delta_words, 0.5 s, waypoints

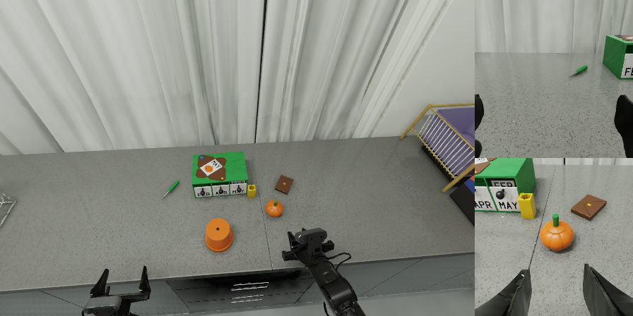R 186 707 314, -23 42 88, 97 6 23, 38. L -332 751 217, -9 -1 100, 99 6 9, 100. Camera 854, 0 75 66, 100 0 0

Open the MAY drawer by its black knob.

R left 99 down 7 away 129 tipnear 12 ccw 1 tipright 4
